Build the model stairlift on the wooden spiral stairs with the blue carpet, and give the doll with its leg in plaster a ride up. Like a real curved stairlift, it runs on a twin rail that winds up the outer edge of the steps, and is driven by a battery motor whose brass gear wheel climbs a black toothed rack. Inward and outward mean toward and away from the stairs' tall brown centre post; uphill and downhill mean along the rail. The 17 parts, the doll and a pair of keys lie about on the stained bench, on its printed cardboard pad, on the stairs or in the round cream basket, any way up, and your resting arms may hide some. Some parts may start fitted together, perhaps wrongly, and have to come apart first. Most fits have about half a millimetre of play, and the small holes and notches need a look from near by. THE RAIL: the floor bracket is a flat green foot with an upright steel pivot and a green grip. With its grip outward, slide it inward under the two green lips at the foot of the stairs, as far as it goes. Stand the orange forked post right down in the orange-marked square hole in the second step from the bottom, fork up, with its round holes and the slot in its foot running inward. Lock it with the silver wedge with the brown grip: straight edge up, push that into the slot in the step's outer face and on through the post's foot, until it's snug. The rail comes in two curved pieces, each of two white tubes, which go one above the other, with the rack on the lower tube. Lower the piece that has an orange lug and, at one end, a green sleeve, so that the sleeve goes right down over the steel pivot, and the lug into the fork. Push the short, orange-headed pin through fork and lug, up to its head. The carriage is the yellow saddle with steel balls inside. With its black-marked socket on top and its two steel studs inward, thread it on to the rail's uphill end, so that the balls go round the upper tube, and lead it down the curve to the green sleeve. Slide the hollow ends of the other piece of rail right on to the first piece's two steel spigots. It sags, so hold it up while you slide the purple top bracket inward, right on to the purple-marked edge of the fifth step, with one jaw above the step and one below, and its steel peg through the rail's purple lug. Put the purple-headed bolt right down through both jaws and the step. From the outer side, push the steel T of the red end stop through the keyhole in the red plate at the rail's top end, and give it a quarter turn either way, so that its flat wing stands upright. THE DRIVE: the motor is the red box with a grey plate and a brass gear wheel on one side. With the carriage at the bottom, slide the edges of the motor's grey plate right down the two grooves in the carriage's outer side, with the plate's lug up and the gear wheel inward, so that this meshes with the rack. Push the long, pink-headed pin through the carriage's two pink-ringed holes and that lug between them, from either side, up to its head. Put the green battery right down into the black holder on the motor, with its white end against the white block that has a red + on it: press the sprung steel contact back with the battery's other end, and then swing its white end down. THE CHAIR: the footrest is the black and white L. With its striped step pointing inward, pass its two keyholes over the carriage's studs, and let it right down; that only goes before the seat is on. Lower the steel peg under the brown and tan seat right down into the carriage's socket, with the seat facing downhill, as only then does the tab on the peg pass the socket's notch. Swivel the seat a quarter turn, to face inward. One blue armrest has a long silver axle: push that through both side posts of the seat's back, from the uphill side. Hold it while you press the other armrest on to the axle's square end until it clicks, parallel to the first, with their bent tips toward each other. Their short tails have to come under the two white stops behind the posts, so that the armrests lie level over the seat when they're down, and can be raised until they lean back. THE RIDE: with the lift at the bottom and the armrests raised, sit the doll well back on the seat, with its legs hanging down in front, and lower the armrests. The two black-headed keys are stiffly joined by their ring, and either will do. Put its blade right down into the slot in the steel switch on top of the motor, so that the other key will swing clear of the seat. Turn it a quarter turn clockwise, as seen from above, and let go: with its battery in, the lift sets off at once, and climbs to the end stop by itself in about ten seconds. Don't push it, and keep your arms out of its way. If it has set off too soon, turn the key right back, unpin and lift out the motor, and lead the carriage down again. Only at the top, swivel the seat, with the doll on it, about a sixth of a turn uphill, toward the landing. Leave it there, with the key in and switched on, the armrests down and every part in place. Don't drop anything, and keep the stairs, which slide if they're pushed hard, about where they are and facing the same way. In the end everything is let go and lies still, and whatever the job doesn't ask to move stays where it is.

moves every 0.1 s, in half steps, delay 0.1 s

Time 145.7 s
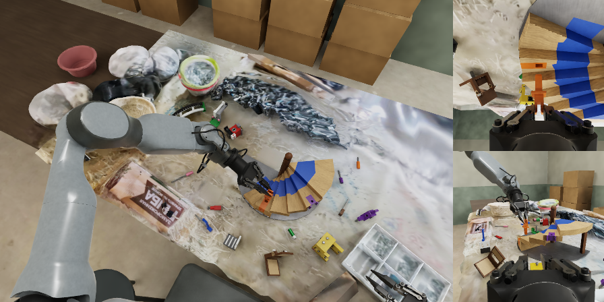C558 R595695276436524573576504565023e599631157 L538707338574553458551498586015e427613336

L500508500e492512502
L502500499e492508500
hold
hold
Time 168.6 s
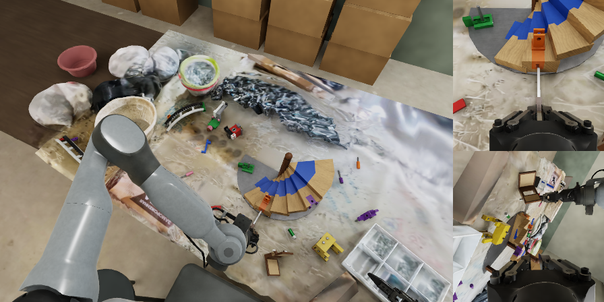C558 R597697276437526574450414487017e600629160 L520735318534584543584494446010e436626337

L504498507505500496491
L502500506505500496491
L503500503506500498491
L503502503506500498491
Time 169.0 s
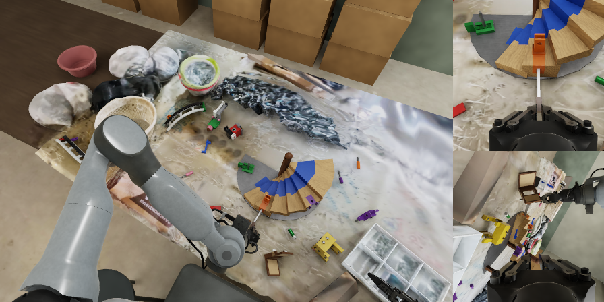C558 R597697276437526574450415487017e600629160 L521734320535581546584494446010e437626337

L503500503
L504500505503500497491
L503500503
hold
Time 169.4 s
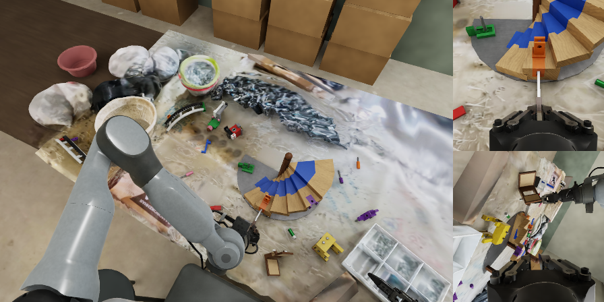C558 R597697276437526574450415487017e600629160 L521734321537579549584494446010e438626337

hold
hold
L501498504497500503491
L505496509493500506491
L511490518493500504491
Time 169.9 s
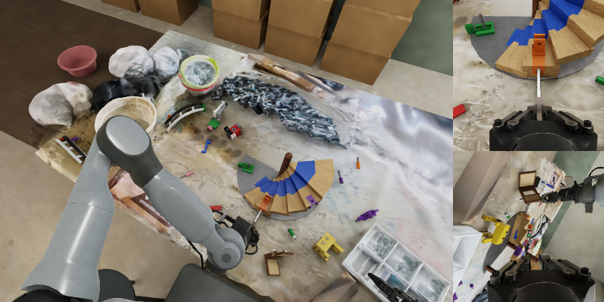C558 R597697276437526574450415487017e600629160 L521735320535581547584495446010e438626337

L515488523492500502491
L515490523494500502491
L515492523
L512494520
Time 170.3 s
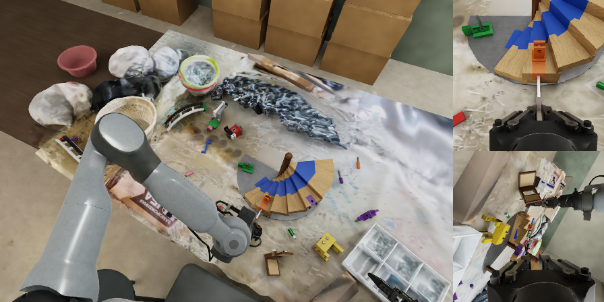C558 R597697276437526574450415487017e600629160 L523733323533584543584495445010e436625337

L512494520
L514494521
L514496521
L514496521
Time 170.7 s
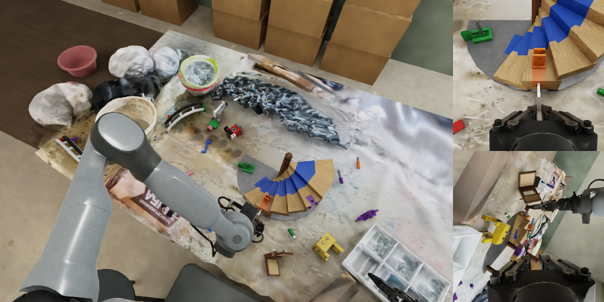C558 R597697276437526574450415487017e600629160 L524733326533584543584495445010e436624337

L512498521
L511498516
L507498510
L505498509
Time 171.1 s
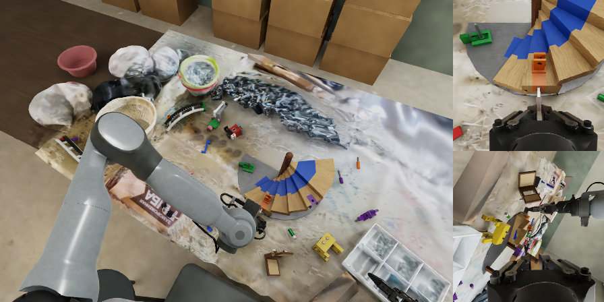C558 R597697276437526574450415487017e600629160 L526733327533584542583494445010e436624337

L503498510
L503498510
L503498510
L505498509
L505498509
L503498510
L503498510
L503498510
L503498510
L503498510
L502498506498498501491
L501498502497498503491
L500498500
L497500497497498503491
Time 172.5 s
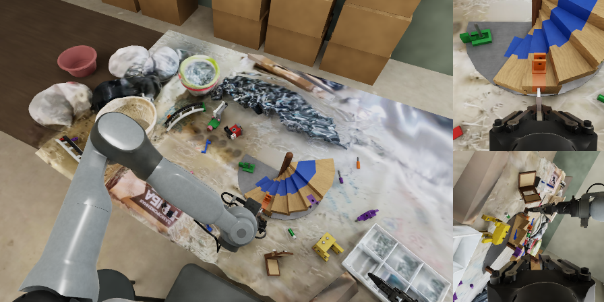C558 R597697276437526574450415487017e600629160 L526732327532585541584494446010e436624337

L496500495495498504491
L497500497
hold
hold
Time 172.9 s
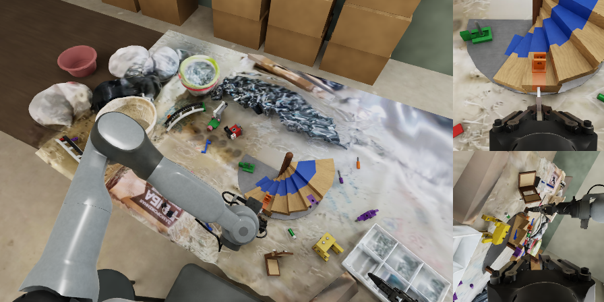C558 R597697276437526574450415487017e600629160 L526732327531586540584495447010e437624337

hold
L500500500
L501500504
L504500505
L504500507
